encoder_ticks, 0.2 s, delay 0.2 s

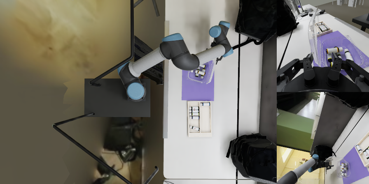R joints -155 -39 69 -73 -134 159, 567 227 124, -18 -85 -50, -93 31 -19, 52. Camera 38 -51 1980, -1 3 -100, 100 0 -1
287,1607,2830,1213,526,3858,52

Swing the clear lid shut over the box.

300,1590,2867,1208,544,4099,52
